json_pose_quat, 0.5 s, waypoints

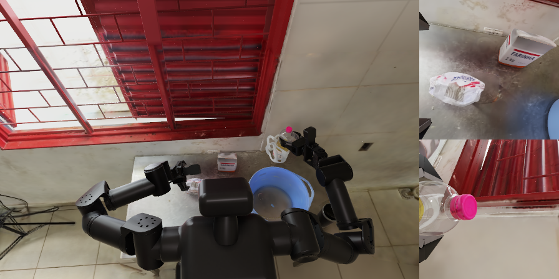R 518 -352 363, 84 41 -36, 44 -90 0, 65. L 405 149 207, 35 -32 -88, -94 -11 -33, 107. Camera -173 47 1392, 56 -2 -83, -5 -100 -1
{"right": {"position": [0.518, -0.352, 0.363], "rotation": [0.128, -0.802, -0.186, -0.553], "gripper": 0.065}, "left": {"position": [0.405, 0.149, 0.207], "rotation": [0.003, -0.705, 0.666, -0.245], "gripper": 0.107}}

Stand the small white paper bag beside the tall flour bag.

{"right": {"position": [0.517, -0.441, 0.248], "rotation": [0.103, -0.806, -0.149, -0.564], "gripper": 0.024}, "left": {"position": [0.386, 0.142, 0.186], "rotation": [0.055, -0.652, 0.734, -0.181]}}
